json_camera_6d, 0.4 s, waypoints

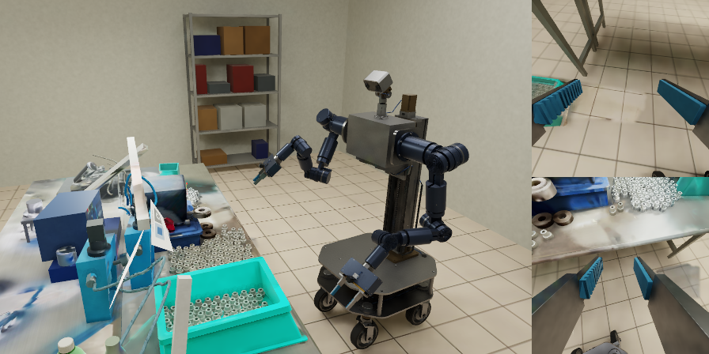R -54 21 2142, -71 69 18, -10 -34 93, 39. L 299 488 1596, -67 74 -9, -47 -32 82, 92. Base. Camera 904, 0 -94 -34
{"right": {"position": [-0.054, 0.021, 2.142], "rotation": [-0.701, -0.641, -0.312, -0.101, -0.344, 0.934], "gripper": 0.039}, "left": {"position": [0.299, 0.488, 1.596], "rotation": [-0.580, -0.591, -0.561, -0.468, -0.322, 0.823], "gripper": 0.092}, "base": [0.000, 0.000, 0.000]}

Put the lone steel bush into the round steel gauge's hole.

{"right": {"position": [-0.054, 0.021, 2.143], "rotation": [-0.701, -0.640, -0.314, -0.102, -0.346, 0.933], "gripper": 0.039}, "left": {"position": [0.299, 0.488, 1.597], "rotation": [-0.581, -0.591, -0.560, -0.466, -0.323, 0.824], "gripper": 0.092}, "base": [0.017, 0.010, 0.032]}
